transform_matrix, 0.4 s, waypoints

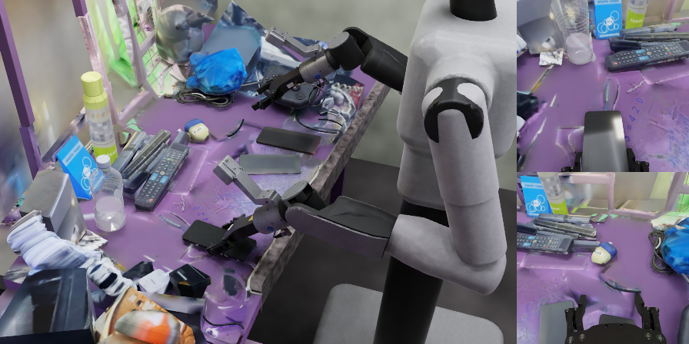R 462 -215 137, 79 13 -60, 17 -98 1, 70. L 412 184 21, 73 -9 -68, -12 -99 0, 66. Camera 27 1017 930, 26 -74 -62, -94 -34 0
right matrix: 0.590 0.174 0.788 0.462 0.112 -0.985 0.133 -0.215 0.800 0.010 -0.601 0.137; gripper: 0.070
left matrix: 0.673 -0.117 0.730 0.412 -0.079 -0.993 -0.087 0.184 0.735 0.000 -0.678 0.021; gripper: 0.066

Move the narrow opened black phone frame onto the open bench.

left matrix: 0.675 -0.113 0.729 0.410 -0.076 -0.994 -0.083 0.184 0.734 0.000 -0.679 0.014; gripper: 0.052
